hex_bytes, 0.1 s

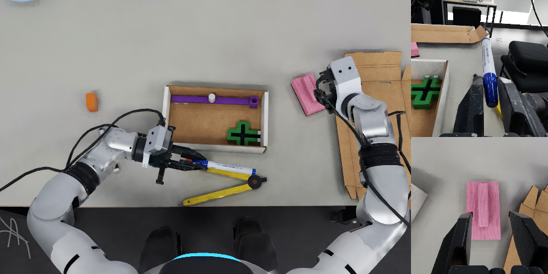R 257 846 357, -24 75 62, 93 0 36, 35. L -10 827 191, 97 13 -19, -17 -14 -98, 12. Camera 938, 0 96 28, 100 0 0

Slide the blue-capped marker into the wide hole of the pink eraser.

7FB8037FE80080080092E800800800800800800FFF
